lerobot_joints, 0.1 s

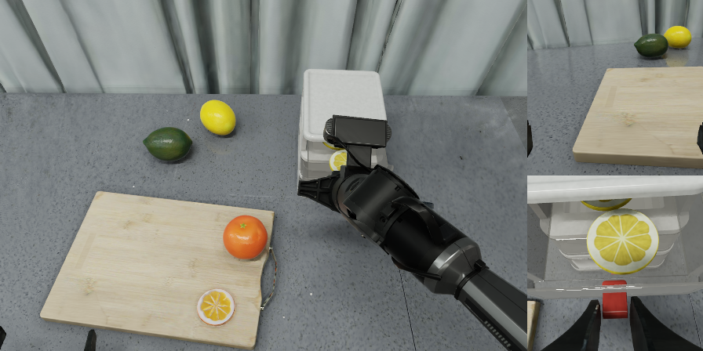R joints 34 97 -81 -28 45 53, 397 -107 128, 65 -2 -76, -5 -100 -2, 16. L joints 0 0 2 5 9 -2, 181 289 77, 99 5 -13, 4 -100 -8, 106. Camera 2 4 653, 62 2 -78, 3 -100 0
{"right_j1.pos": 34.1, "right_j2.pos": 97.2, "right_j3.pos": -80.9, "right_j4.pos": -28.4, "right_j5.pos": 45.4, "right_j6.pos": 53.2, "right_grip.pos": 15, "left_j1.pos": -0.1, "left_j2.pos": 0.0, "left_j3.pos": 1.6, "left_j4.pos": 4.9, "left_j5.pos": 9.4, "left_j6.pos": -1.6, "left_grip.pos": 100}

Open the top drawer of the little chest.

{"right_j1.pos": 34.5, "right_j2.pos": 97.7, "right_j3.pos": -81.2, "right_j4.pos": -28.7, "right_j5.pos": 45.8, "right_j6.pos": 53.8, "right_grip.pos": 13, "left_j1.pos": -0.1, "left_j2.pos": 0.0, "left_j3.pos": 1.6, "left_j4.pos": 4.9, "left_j5.pos": 9.4, "left_j6.pos": -1.6, "left_grip.pos": 100}
